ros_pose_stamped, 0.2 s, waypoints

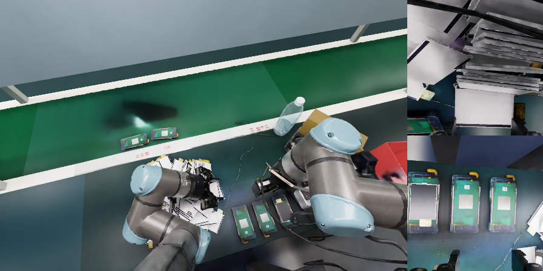R 315 -200 136, -4 19 -98, -1 98 19, 60. L 377 -73 46, -7 -67 -74, 99 -10 0, 63. Camera 224 23 735, 48 -13 -87, -26 -97 0
right_pose: {position: {x: 0.3150, y: -0.2000, z: 0.1357}, orientation: {x: 0.009, y: -0.995, z: -0.097, w: 0.018}}
right_gripper: {position: 0.0603}
left_pose: {position: {x: 0.3766, y: -0.0733, z: 0.0463}, orientation: {x: 0.692, y: 0.626, z: -0.269, w: 0.240}}
left_gripper: {position: 0.0631}

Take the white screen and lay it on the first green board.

right_pose: {position: {x: 0.3295, y: -0.1799, z: 0.1639}, orientation: {x: 0.028, y: -0.978, z: -0.204, w: 0.036}}
right_gripper: {position: 0.0600}
left_pose: {position: {x: 0.3761, y: -0.0830, z: 0.0884}, orientation: {x: 0.671, y: 0.620, z: -0.296, w: 0.279}}
left_gripper: {position: 0.0519}
